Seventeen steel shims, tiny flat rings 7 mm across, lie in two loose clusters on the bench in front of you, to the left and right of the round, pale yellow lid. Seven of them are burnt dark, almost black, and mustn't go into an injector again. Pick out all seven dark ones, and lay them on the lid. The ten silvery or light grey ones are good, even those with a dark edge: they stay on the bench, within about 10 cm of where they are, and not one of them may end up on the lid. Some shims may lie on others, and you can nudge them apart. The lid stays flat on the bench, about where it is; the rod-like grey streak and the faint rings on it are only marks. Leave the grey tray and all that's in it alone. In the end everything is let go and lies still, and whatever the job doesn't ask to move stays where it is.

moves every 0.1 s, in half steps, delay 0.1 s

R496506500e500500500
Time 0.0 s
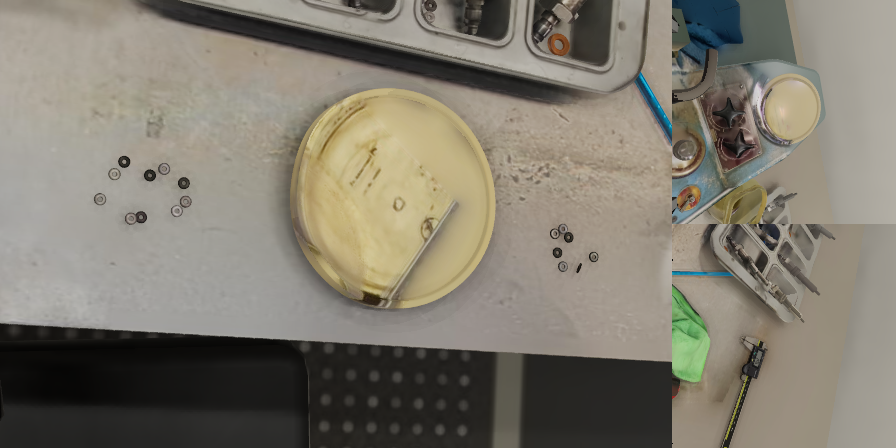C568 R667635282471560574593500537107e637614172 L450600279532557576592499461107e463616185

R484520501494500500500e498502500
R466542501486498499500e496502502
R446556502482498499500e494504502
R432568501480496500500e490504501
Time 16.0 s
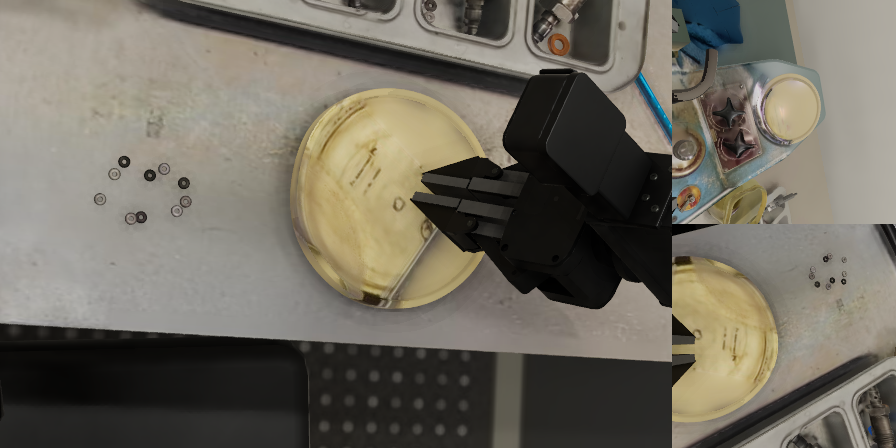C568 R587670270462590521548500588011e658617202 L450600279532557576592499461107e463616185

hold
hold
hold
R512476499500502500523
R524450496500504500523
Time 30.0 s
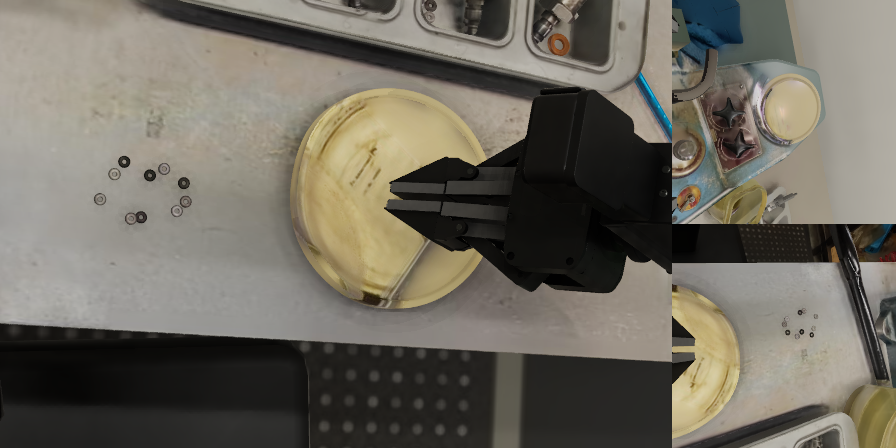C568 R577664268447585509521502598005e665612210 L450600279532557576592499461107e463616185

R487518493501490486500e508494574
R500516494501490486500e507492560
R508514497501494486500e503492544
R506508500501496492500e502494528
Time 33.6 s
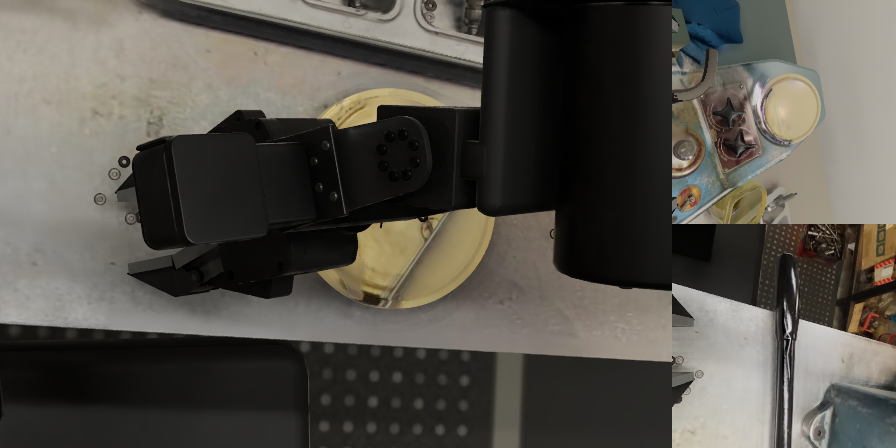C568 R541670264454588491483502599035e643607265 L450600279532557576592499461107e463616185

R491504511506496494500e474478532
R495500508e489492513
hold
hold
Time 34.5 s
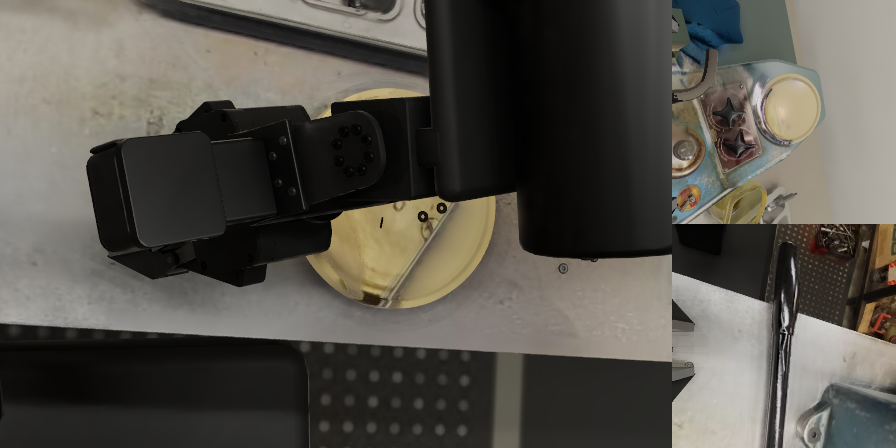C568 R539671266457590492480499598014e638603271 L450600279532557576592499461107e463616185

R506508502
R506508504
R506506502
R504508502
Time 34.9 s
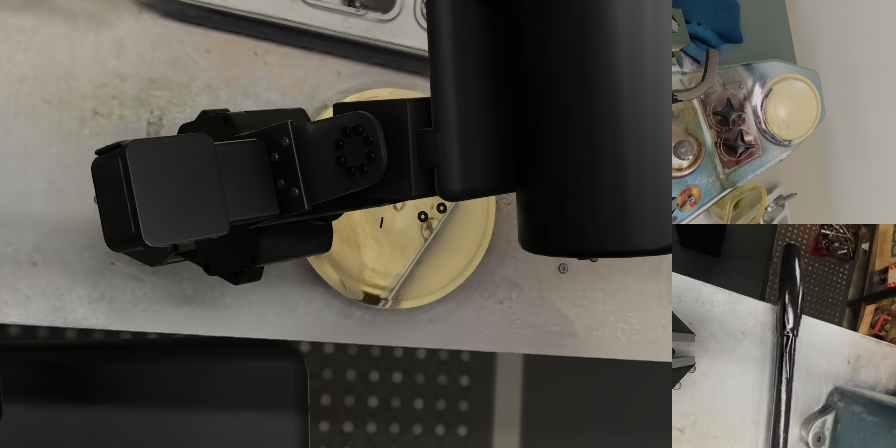C568 R540672265457590491480500598011e639603270 L450600279532557576592499461107e463616185

R502508502
R502506502
R502506500e500492506
R502504500e500492506
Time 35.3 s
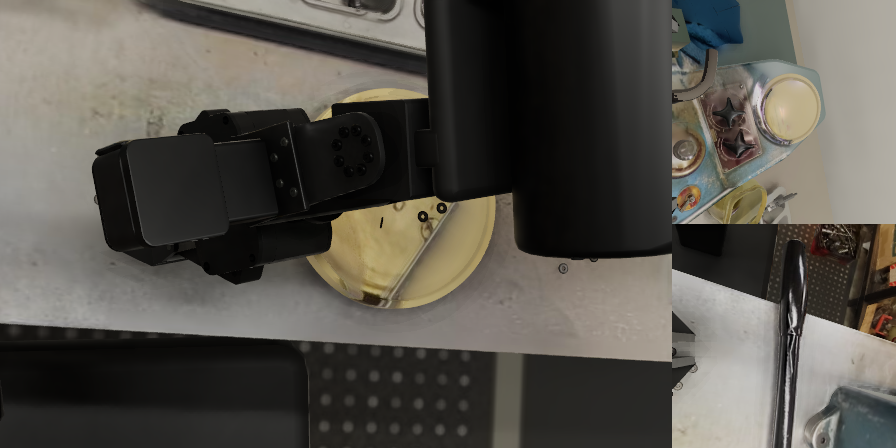C568 R540673265457590491480501598011e639603270 L450600279532557576592499461107e463616185

R502502504
R502502504
R502502504
R502502502
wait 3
R502502502502500500494
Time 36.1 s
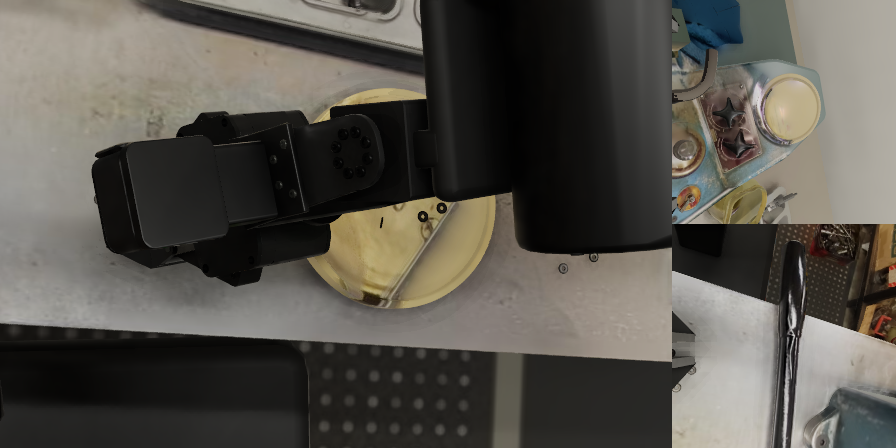C568 R540673265457590491480500598011e639602271 L450600279532557576592499461107e463616185

R502502502502500500494
hold
hold
hold
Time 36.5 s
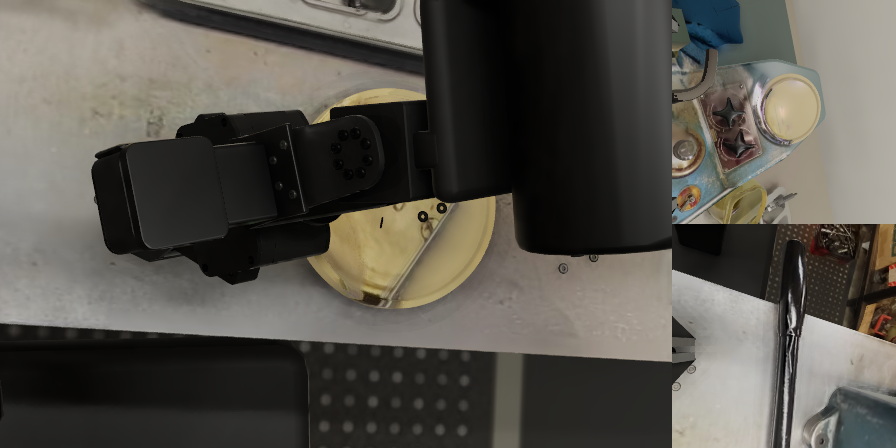C568 R540673265457590491480500598005e640602271 L450600279532557576592499461107e463616185

hold
R502494502500500500506
R502484502
R524448502
R541412507
R525438512
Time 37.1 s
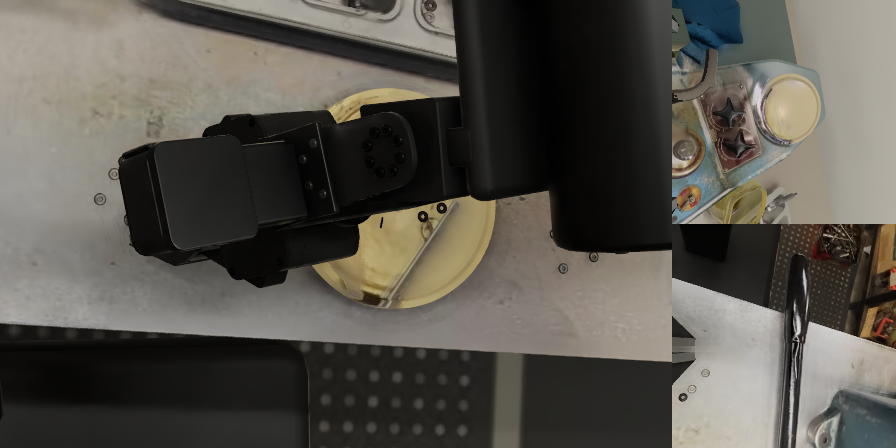C568 R546665265458590491480501598005e642600271 L450600279532557576592499461107e463616185

R503476510
R498496498
R498496498
R498496498
R498496498
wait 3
R514506505e514494497
R553520516500502498500e553476486
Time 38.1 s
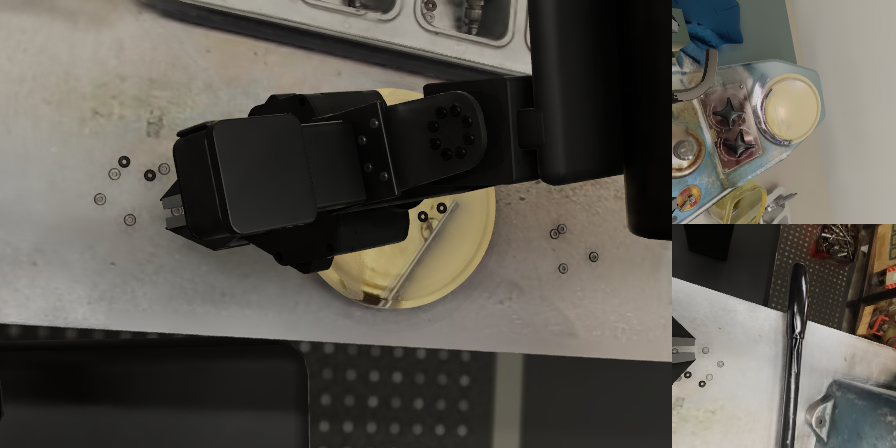C568 R546662267456590492480500598005e649596270 L450600279532557576592499461107e463616185

R602534522e592452469
R626536518e611438453
R623528504e600438446
R584514495e565456459
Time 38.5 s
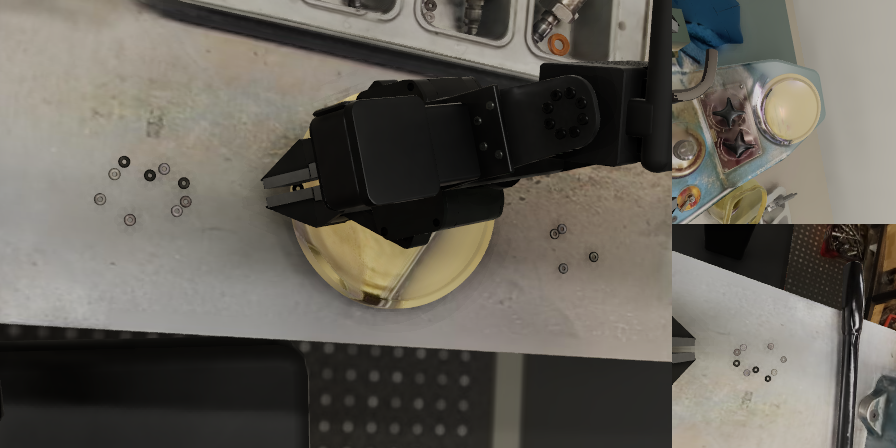C568 R565667270457590492481499598005e662589265 L450600279532557576592499461107e463616185

R538506495e528480480
R508502499
hold
hold
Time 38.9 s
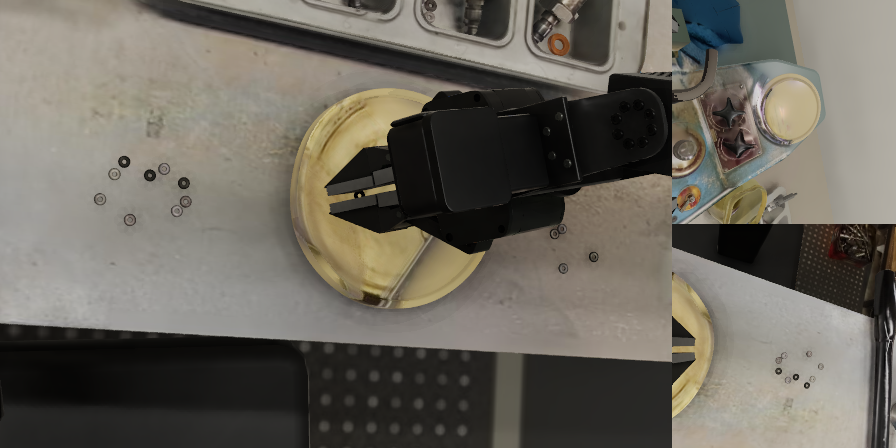C568 R572669270458590492481500598005e669584261 L450600279532557576592499461107e463616185

hold
R500506498
R500510498
R500508498500498502514
R500504496500498502507
R504504498
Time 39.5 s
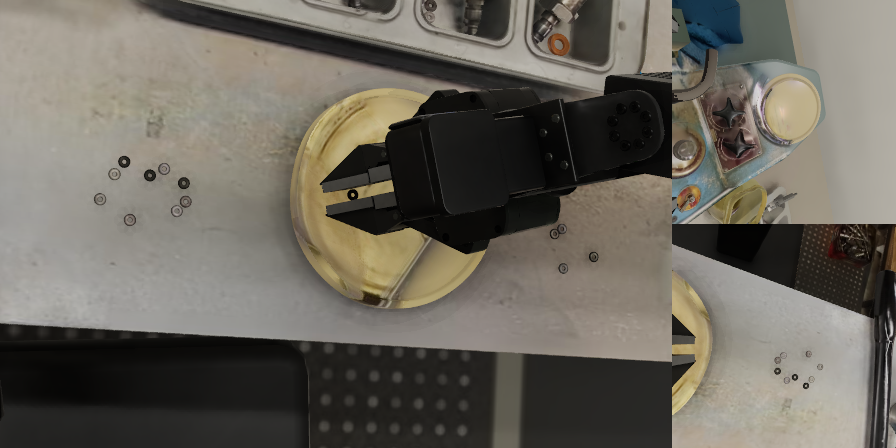C568 R572669270457590492480499598013e669584261 L450600279532557576592499461107e463616185

hold
hold
hold
R490476499498496498523
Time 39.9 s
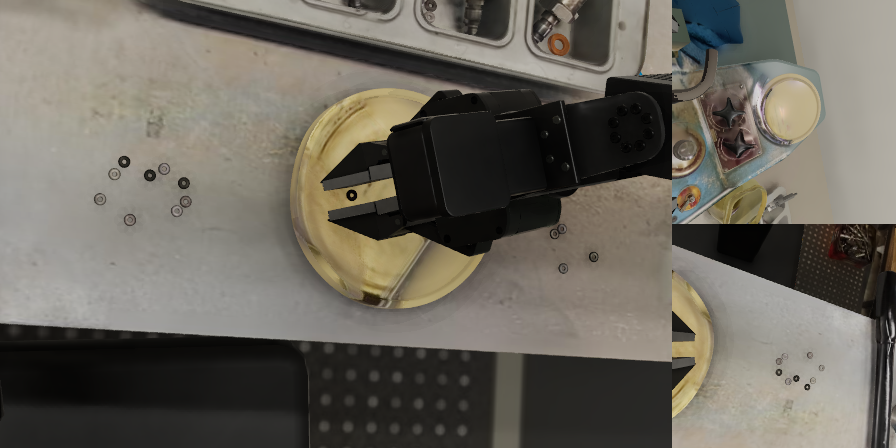C568 R572670270457590492480499598012e669584261 L450600279532557576592499461107e463616185

R478452500498490500524
R475458510504492504516
R491484509
R496496500
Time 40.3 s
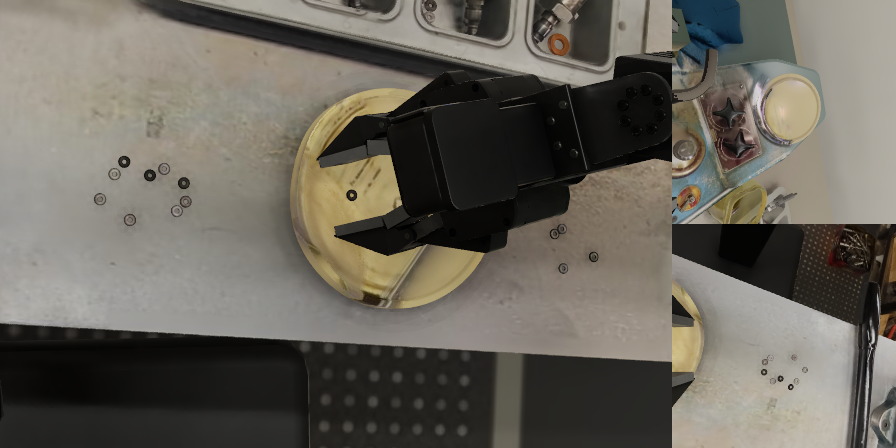C568 R570664270458590490476500597035e668583263 L450600279532557576592499461107e463616185

R496496500
R496496500
R496498502
hold
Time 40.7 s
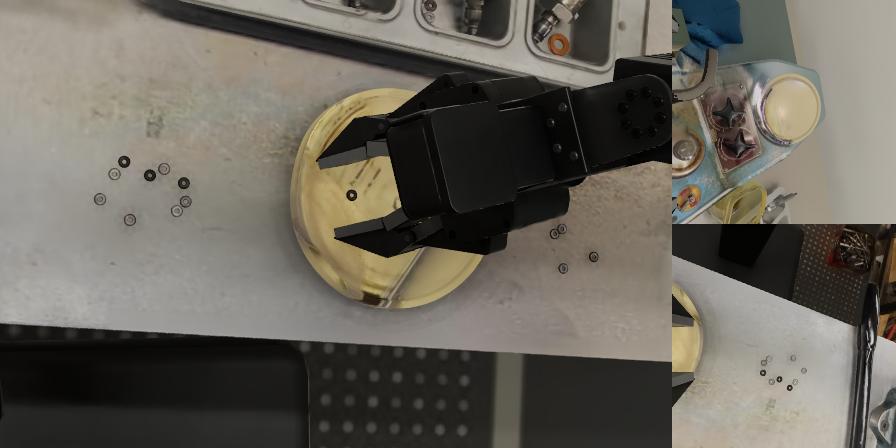C568 R570664269458590490476500597035e668583263 L450600279532557576592499461107e463616185

hold
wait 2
R490504503e489506509
R461516509500494498500e460520529
R425528514498488498500e426536550
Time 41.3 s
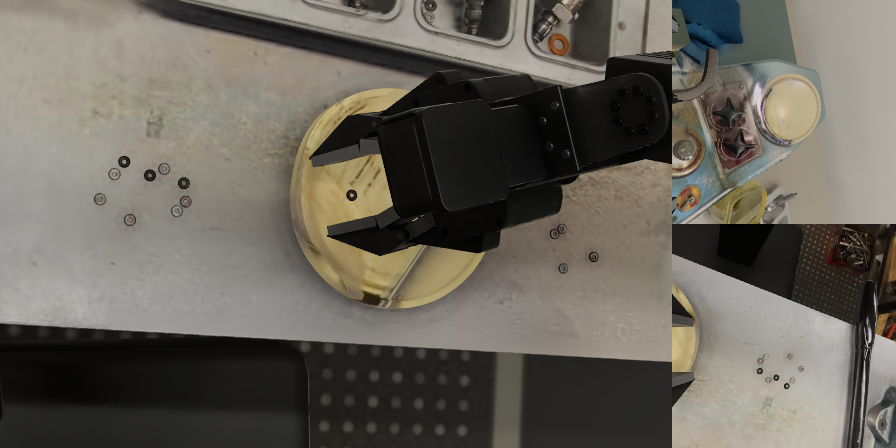C568 R567665271459590490475500597035e662585267 L450600279532557576592499461107e463616185

R394532508498484500500e400544556
R386532501500484502500e389542549
R395524494500488502500e401534536
R431516491498492500500e431522519
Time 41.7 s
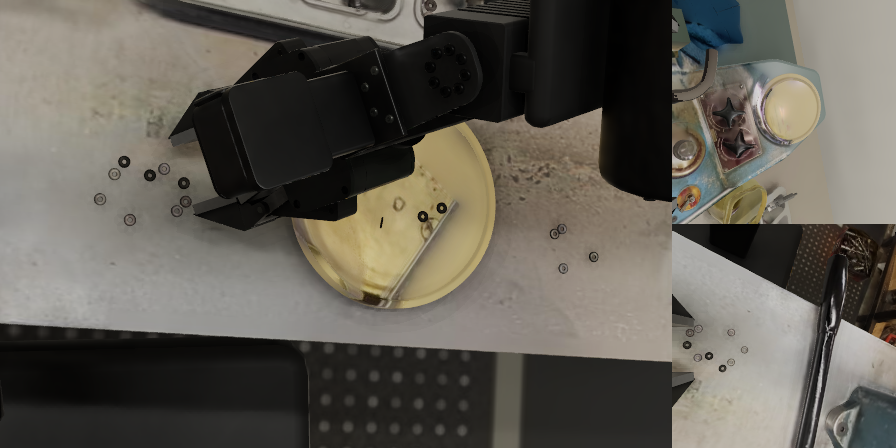C568 R545670273459590486465499594035e646591275 L450600279532557576592499461107e463616185

R471508492e470510506
R496504496
R502502498
R502502498
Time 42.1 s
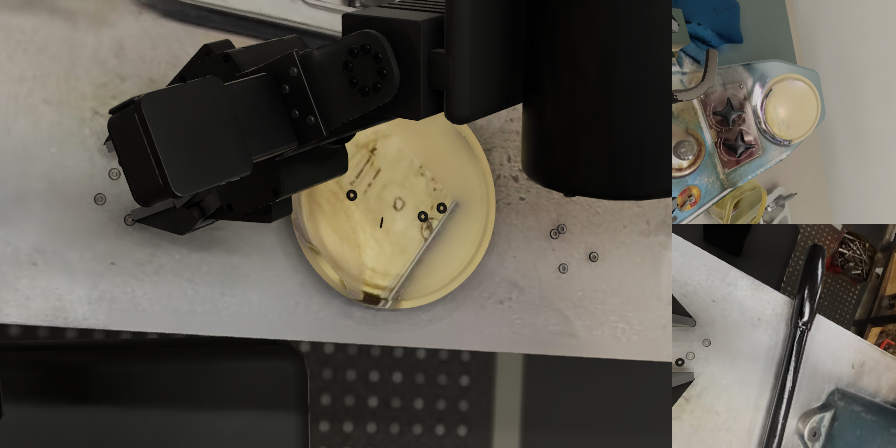C568 R541671272459590484464500593035e640593277 L450600279532557576592499461107e463616185

R502502498
R502502498
R502502498
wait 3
R502506498500500500475
R502510498500500500475
R502512498500500500483
R502512500
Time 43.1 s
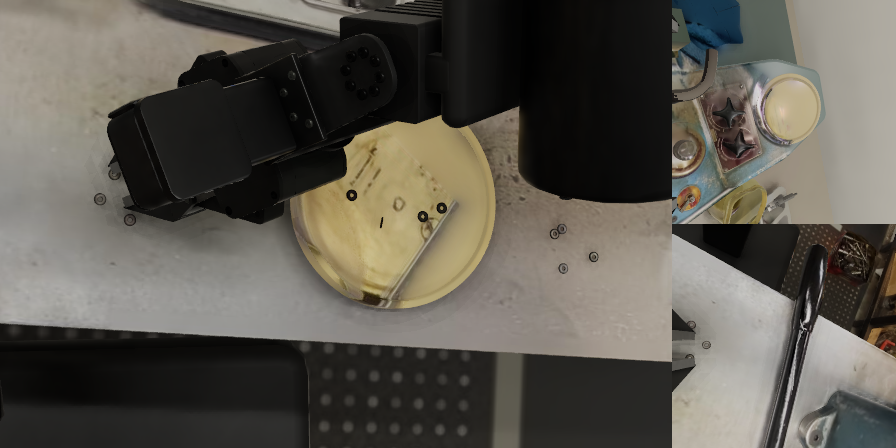C568 R541672272459590484464500593013e640594277 L450600279532557576592499461107e463616185

R502508500
R500506498
R500504498500500500495
R500502498500500500495
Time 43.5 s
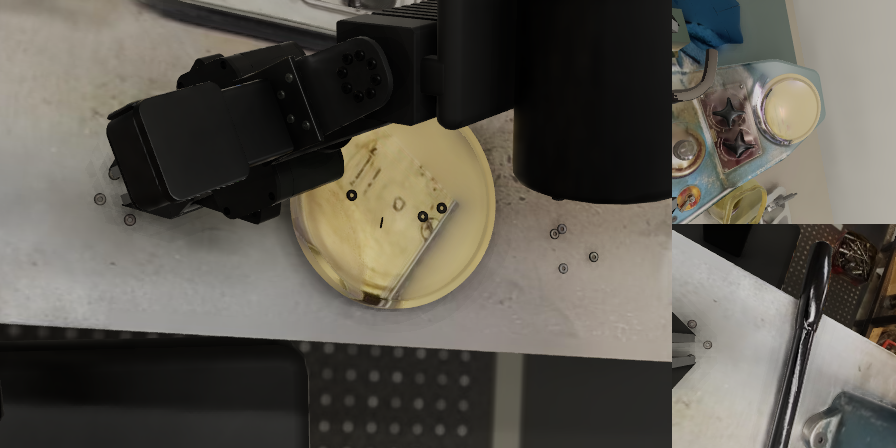C568 R542673272459590484464500593009e640594277 L450600279532557576592499461107e463616185

hold
hold
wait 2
R500494500500500500506
R500484500
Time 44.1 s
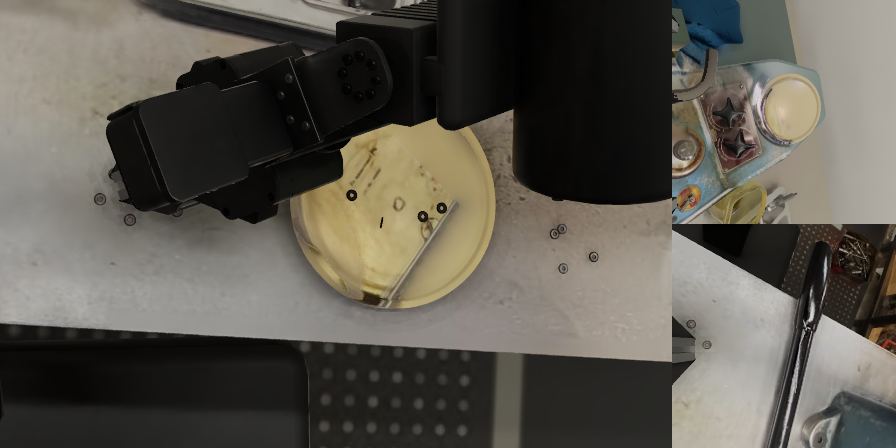C568 R542673271459590484464500593005e641593277 L450600279532557576592499461107e463616185

R520452500
R539424505
R525446512
R505478510
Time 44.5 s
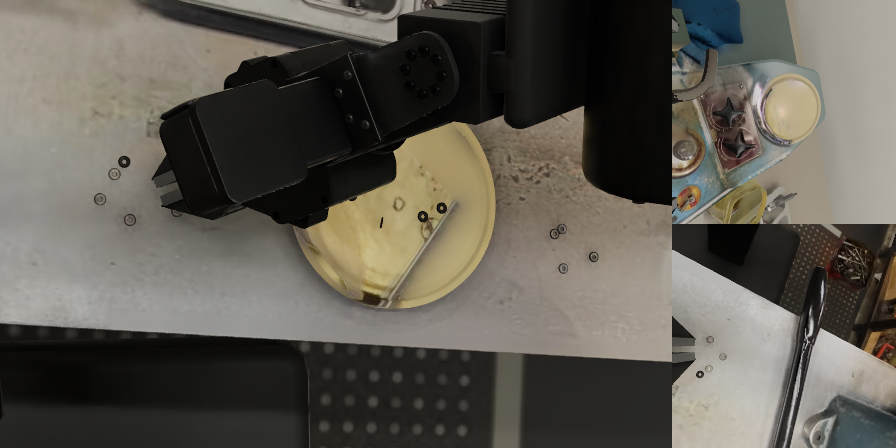C568 R547664271459590484464500593005e645590277 L450600279532557576592499461107e463616185

R500494502
R500496502
R500496502
R500496502
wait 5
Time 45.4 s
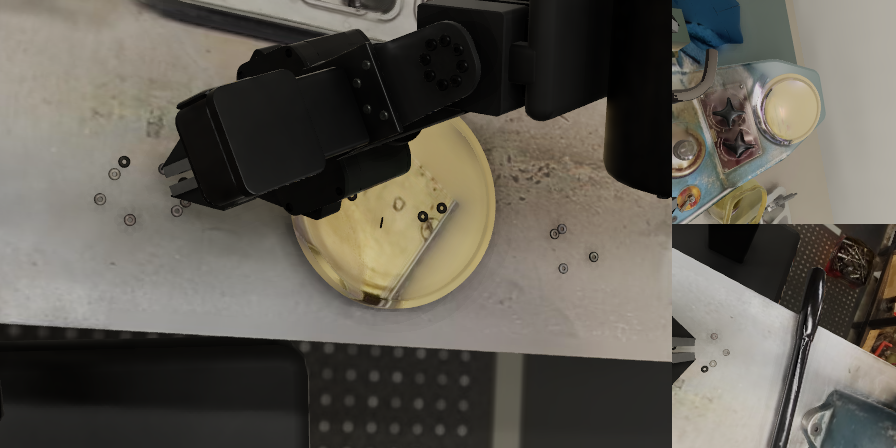C568 R547663271459590484464500593005e647589276 L450600279532557576592499461107e463616185

R516506505e514494497
R557518512e549482482
R603528514502500498500e587468461
R629530504e602460444
R620522491e592460441
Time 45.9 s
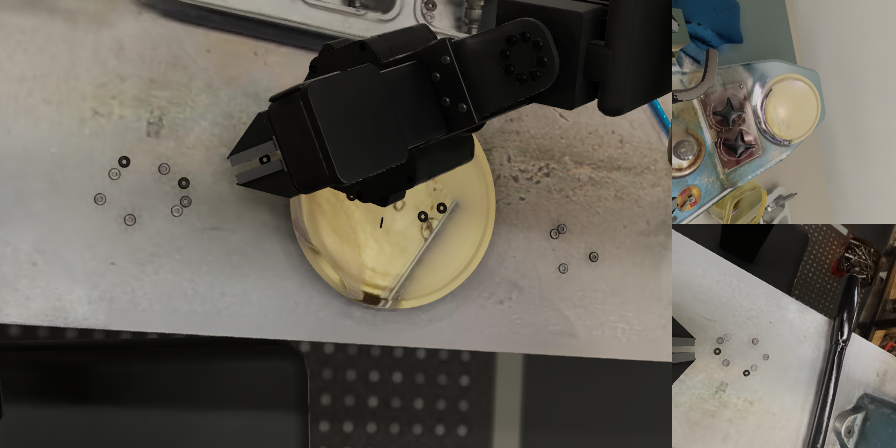C568 R563667274459590485463498593005e659584271 L450600279532557576592499461107e463616185

R581514488e561472455
R535506491e525488480
R508502495
hold
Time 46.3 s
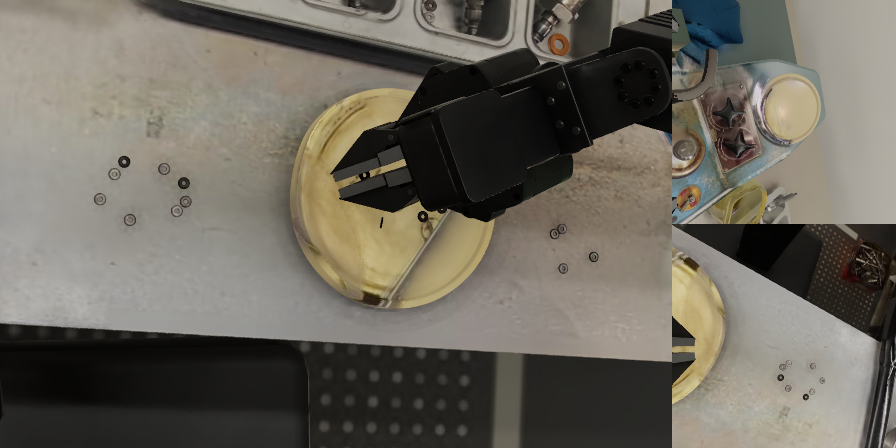C568 R574668272459590485464499593005e668580264 L450600279532557576592499461107e463616185

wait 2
R500506498
R500510498
R500510498498500500514
R500506496498500500508
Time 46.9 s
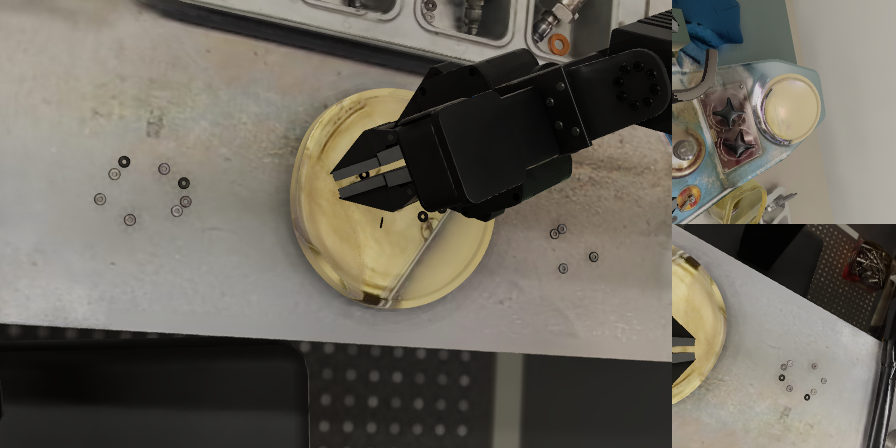C568 R574669273459590485464499593008e668580264 L450600279532557576592499461107e463616185

R500502498
R500502496
R500502496
hold
R488476497498494500523
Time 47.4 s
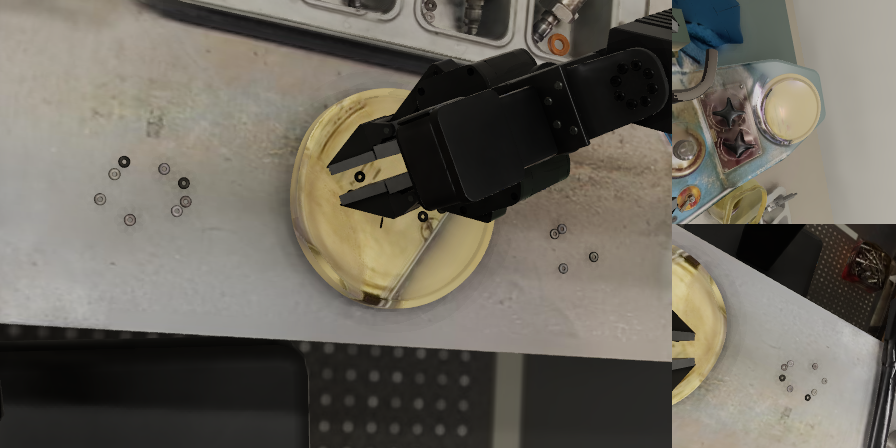C568 R574670273459590485464499593013e668580264 L450600279532557576592499461107e463616185

R476452498500490500523
R479460508504492502515
R491484507
R498496504
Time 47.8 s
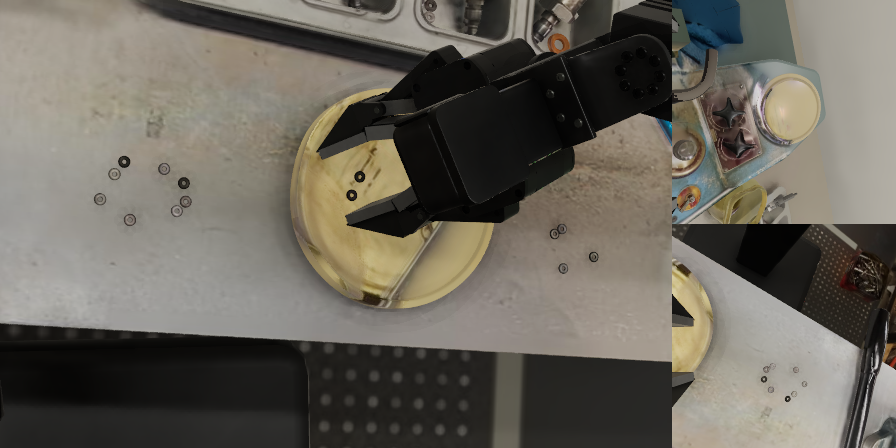C568 R571664272460590482460500591035e666579267 L450600279532557576592499461107e463616185

R498498504
R498498504
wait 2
R488504505e489506509
R457518509500494498500e456520532
R415530513500488498500e414538555
R378534508500484500500e384548561
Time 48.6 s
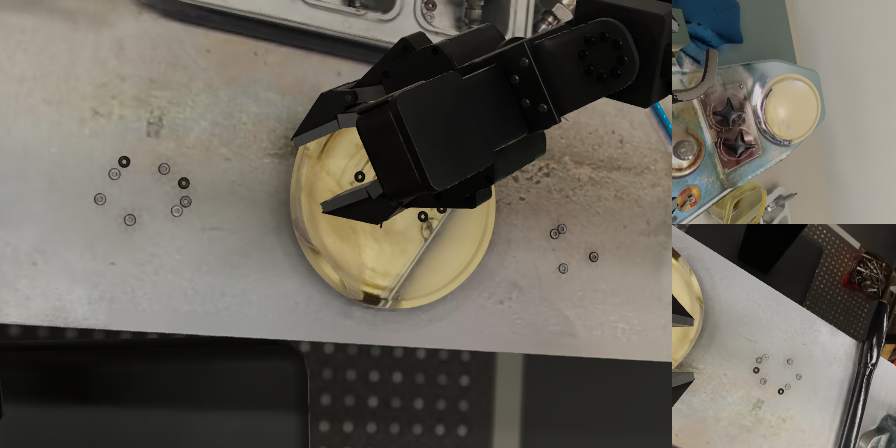C568 R562667274462591481456500590035e657582272 L450600279532557576592499461107e463616185

R365530499498486502500e374550550
R375520488498488502500e384542533
R417510487498492502500e421526518
R463502491e466512507
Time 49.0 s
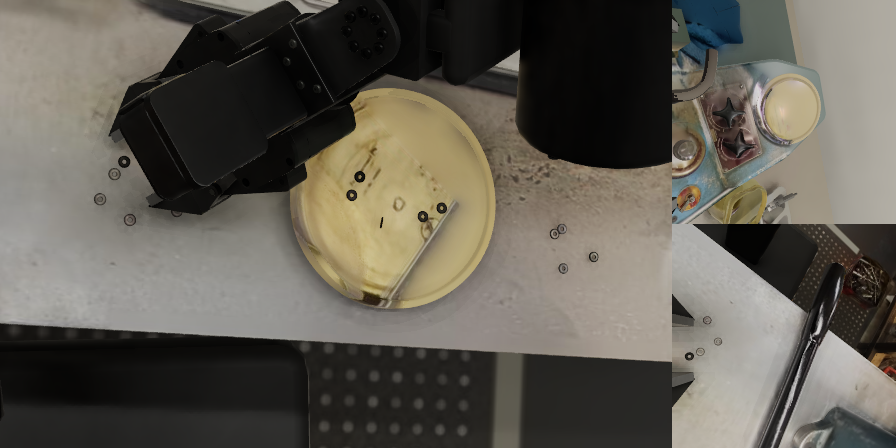C568 R539671273463590478448499585035e638589280 L450600279532557576592499461107e463616185

R494502498
hold
hold
hold
R500506498500502500475
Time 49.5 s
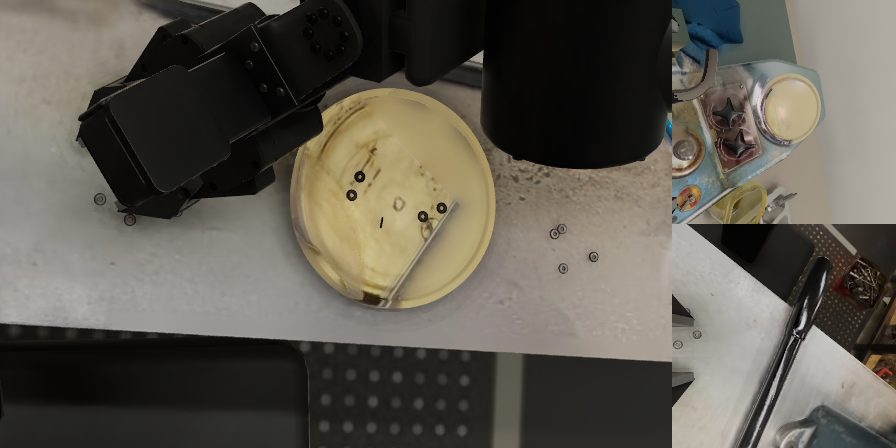C568 R538671273463590477448500585035e635590281 L450600279532557576592499461107e463616185

R500510498500500500475
R500510498500500500483
R502512498
R502510496
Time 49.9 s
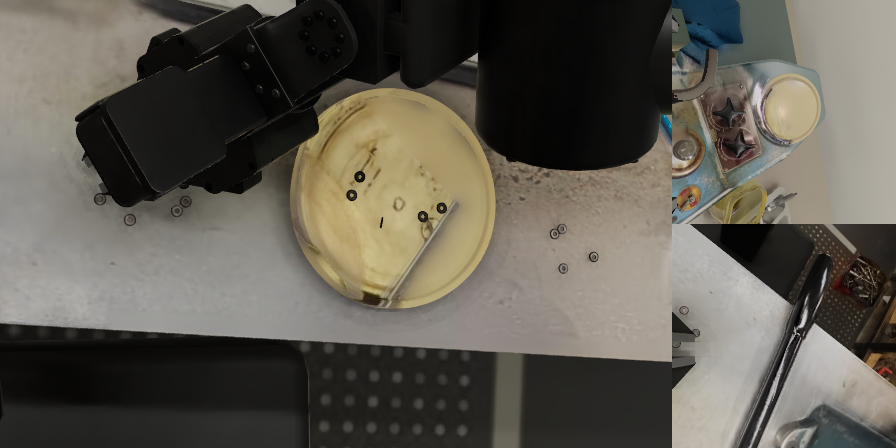C568 R538673273462590478448499585011e635591280 L450600279532557576592499461107e463616185

R502508498
R502506498500500498495
R502504498500500498495
hold
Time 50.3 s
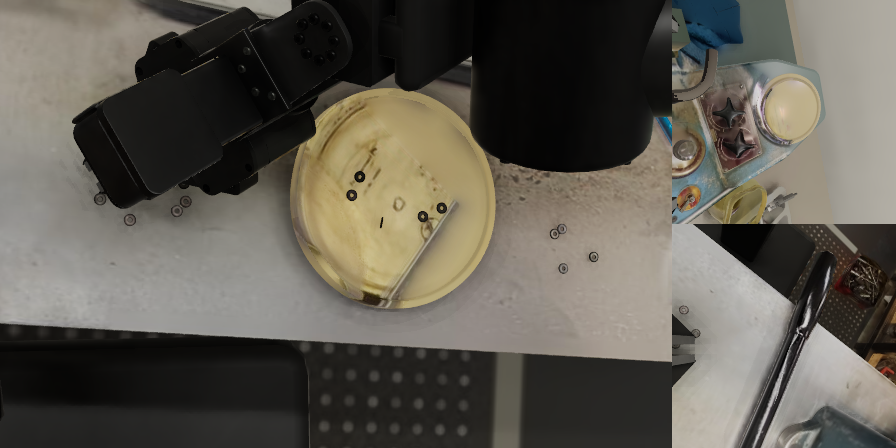C568 R538673273463590478448500585004e635591280 L450600279532557576592499461107e463616185

hold
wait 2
R502494498
R502484498
R522448500500504502500
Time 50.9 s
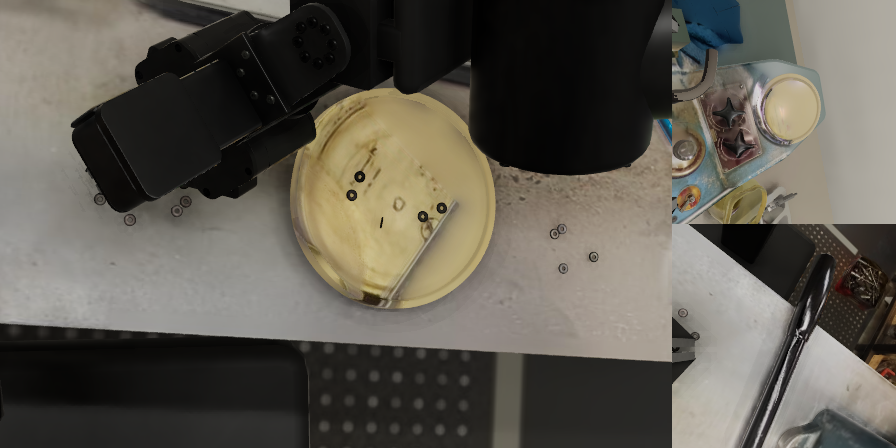C568 R538673272463590477448501585004e637590280 L450600279532557576592499461107e463616185

R542416505502510502500
R529440512504508502500
R505476508
R500496504
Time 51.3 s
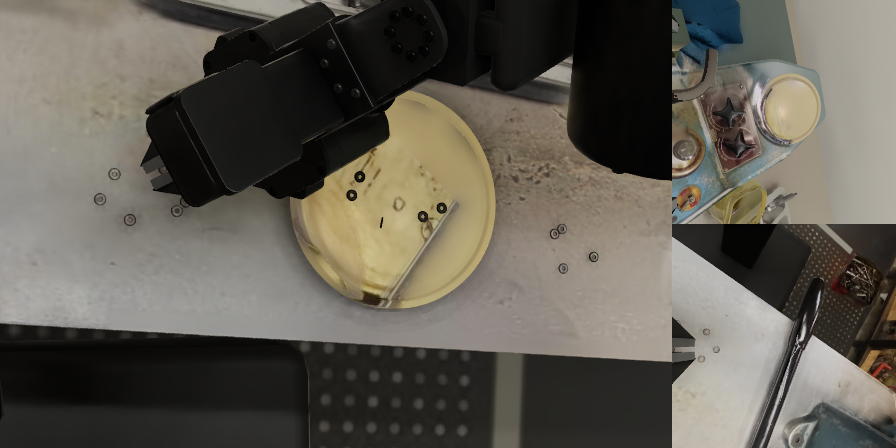C568 R544663272462590479452500587004e642586280 L450600279532557576592499461107e463616185

R500496504
R500496504
R500496502
R498498502
hold
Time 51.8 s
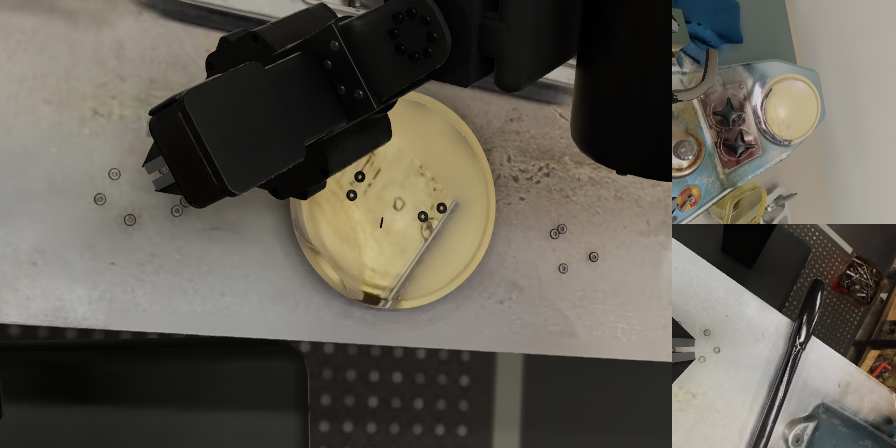C568 R544662272462590479452500588004e645586279 L450600279532557576592499461107e463616185

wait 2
R514504505e514498495
R555516508500506500500e551492480
R605530506500512498500e591482459
R634534497500514496500e612474439
R635528485498514498500e611470427
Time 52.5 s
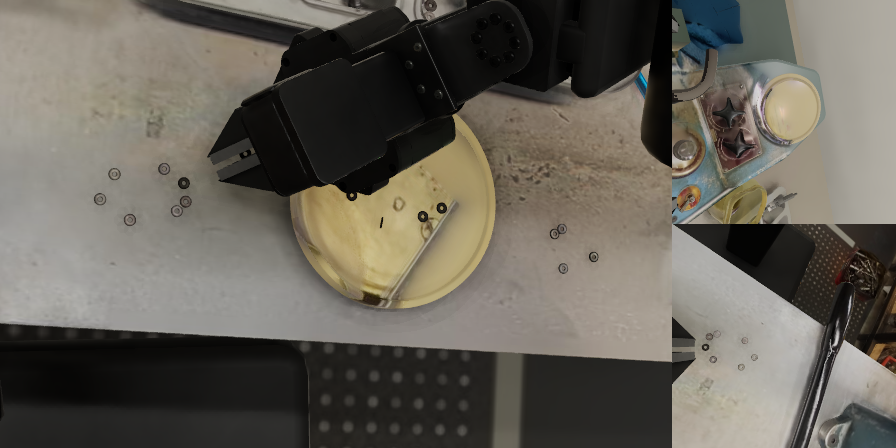C568 R561666274461590483457499590004e656583273 L450600279532557576592499461107e463616185

R611518477498514500500e591472429
R573510478498510498500e556482449
R529504486e522492478
R506502494
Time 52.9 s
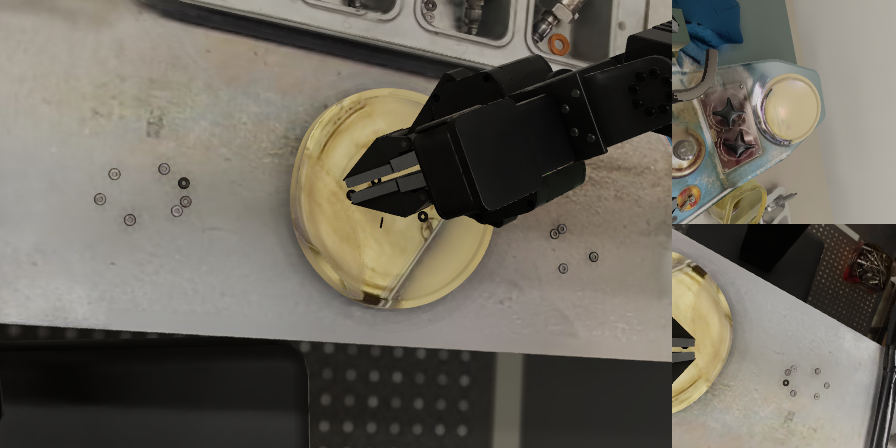C568 R576668272460590485464499593004e670579263 L450600279532557576592499461107e463616185

R500502494
R500502496
R502502496
R500502494
R500502496
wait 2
R500504498
R500510498
R500508500500500500508
R500504500500500500508
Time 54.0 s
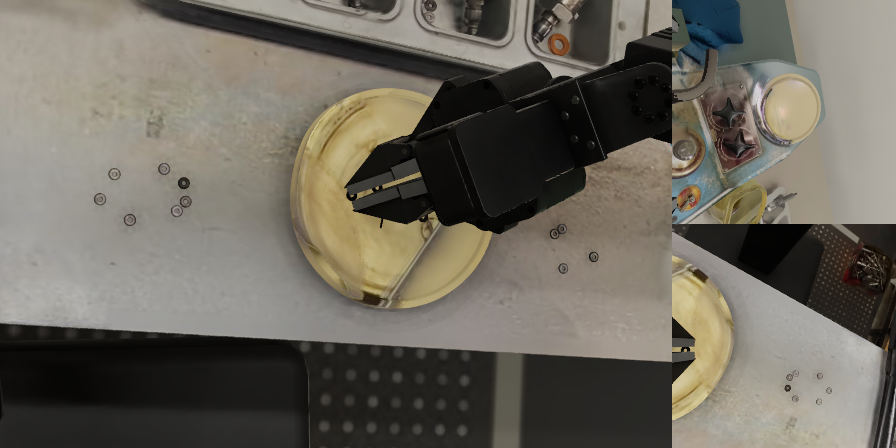C568 R576670271460590484463500593005e670579262 L450600279532557576592499461107e463616185

R500502500500500500506
hold
hold
hold
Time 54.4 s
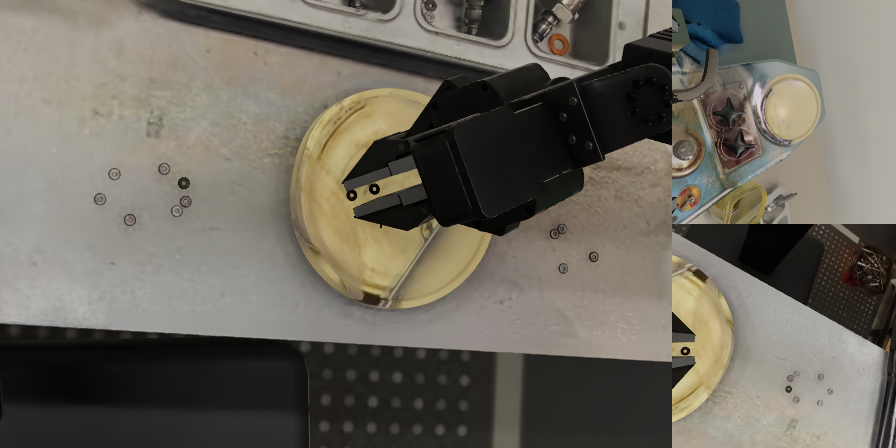C568 R576670271460590484463500593011e670579263 L450600279532557576592499461107e463616185

hold
R488474501500494500524
R478450500500486500524
R480458506502488502516
R493484509
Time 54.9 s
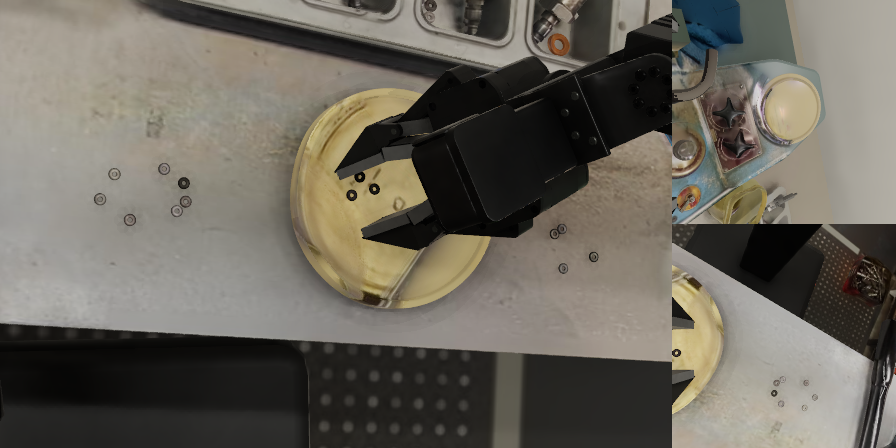C568 R573664270461590481458500591034e669578264 L450600279532557576592499461107e463616185

R500496504
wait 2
R490502503e491504509
R462514507500492500500e464516529
R428526508500482500500e430532552
